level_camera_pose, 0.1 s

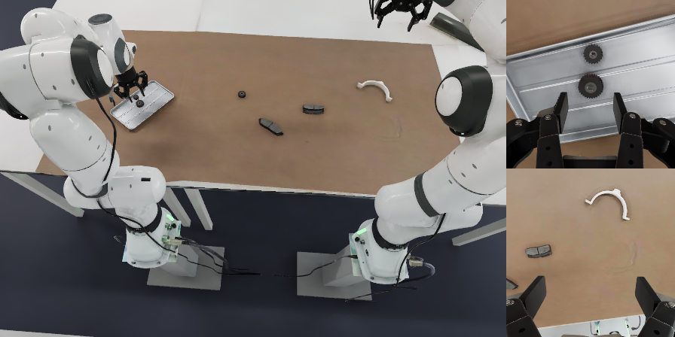R 448 619 815, 2 100 -5, 98 -3 -21, 88. L -462 916 788, -3 100 -1, 80 3 60, 51. Camera 969, 1 89 45, 100 -1 0
R612655454502600495598497479088 L385729447497600499580503560051

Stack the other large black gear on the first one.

L385733446500600500580500560051
